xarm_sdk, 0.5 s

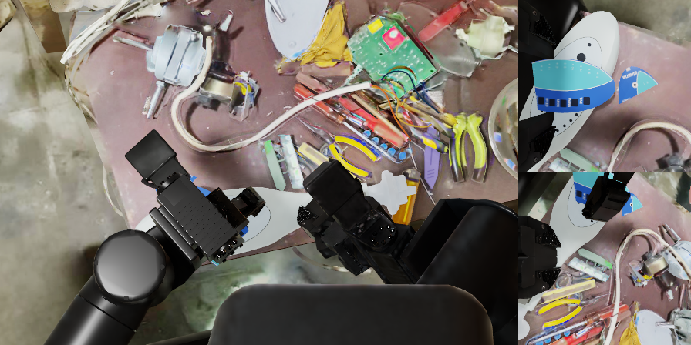R 266 -69 57, 44 25 -86, 50 -87 0, 0. L 257 67 35, -2 -6 -100, 47 -88 4, 72. Camera 146 40 1183, 16 -4 -99, -23 -97 0
right.set_servo_cartesian([265.6, -68.9, 57.0, 179.8, -30.6, 29.8])
right.set_gripper_position(0)
left.set_servo_cartesian([257.2, 67.0, 35.4, 177.5, 2.3, 28.0])
left.set_gripper_position(739)

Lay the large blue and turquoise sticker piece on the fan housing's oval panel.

right.set_servo_cartesian([262.4, -71.3, 53.1, 179.7, -29.9, 29.9])
left.set_servo_cartesian([251.8, 69.0, 33.6, 177.5, 2.5, 28.0])
left.set_gripper_position(850)
